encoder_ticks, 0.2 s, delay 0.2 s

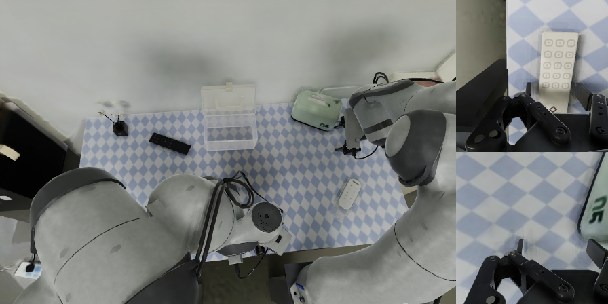R joints -23 27 -3 -126 47 148 26, 515 -439 19, 22 32 -92, 97 -10 20, 88. L joints -23 11 -30 -161 27 170 4, 179 -64 15, 1 -1 -100, 100 7 1, 66. Camera 74 35 950, 41 -4 -91, -9 -100 0
1791,2358,2018,610,2588,3727,2341,88,1783,2171,1703,213,2356,3979,2099,66

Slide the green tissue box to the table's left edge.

1789,2337,2024,587,2572,3731,2324,88,1783,2171,1703,213,2356,3979,2099,66
